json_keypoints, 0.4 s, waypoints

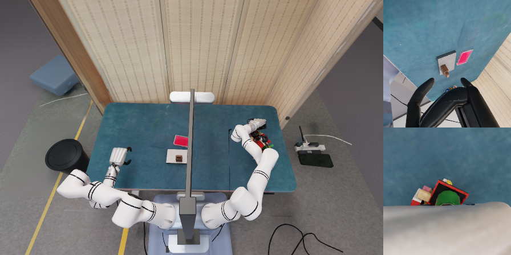R 522 -452 193, 1 -2 -100, 84 -54 2, 39, tips -26 92 125, -43 124 147, -35 73 84, -48 74 69, -61 80 56. L 349 352 213, 31 -64 -70, 90 -4 44, 46, tips 30 86 121, 52 128 139, 44 73 82, 57 75 69, 70 80 55. Camera -156 -2 1303, 54 -1 -84, -1 -100 1
{"right": {"points": [520.3, -449.2, 313.5, 496.5, -435.7, 192.9, 546.5, -467.6, 194.1], "thumb": [-26.0, 92.4, 125.4], "index": [-42.8, 123.9, 147.5], "middle": [-34.9, 73.5, 83.9], "ring": [-47.6, 74.4, 69.1], "little": [-61.5, 80.5, 55.8]}, "left": {"points": [311.7, 429.5, 296.7, 378.8, 351.1, 227.0, 319.3, 353.7, 198.2], "thumb": [30.4, 86.4, 121.3], "index": [52.4, 128.4, 139.1], "middle": [44.5, 73.2, 82.3], "ring": [57.3, 75.1, 68.6], "little": [69.9, 80.4, 54.5]}}

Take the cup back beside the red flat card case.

{"right": {"points": [518.8, -450.0, 464.2, 482.6, -428.4, 343.3, 558.0, -476.7, 345.2], "thumb": [-28.9, 84.6, 133.1], "index": [-42.3, 134.9, 148.6]}, "left": {"points": [311.9, 429.6, 296.8, 380.3, 351.0, 227.9, 318.1, 353.7, 197.7], "thumb": [30.4, 86.5, 121.2], "index": [52.4, 128.3, 139.1]}}
